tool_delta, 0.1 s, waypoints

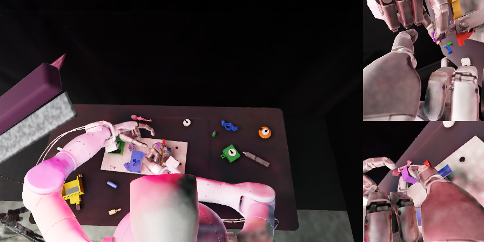R -107 1088 366, 9 16 98, 100 2 -10, 12, tips -47 -79 196, -44 -97 195, -28 -74 101, -8 -76 93, 11 -84 84. L -155 1069 380, 79 38 -48, 29 46 84, 66, tips -56 58 198, -55 137 198, -28 79 96, -7 80 91, 12 87 82. Camera 1201, 0 91 41, 100 0 0

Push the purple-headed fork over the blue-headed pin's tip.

R498500500500500500488t500500500 L501499500500500500502t500501500i500500500
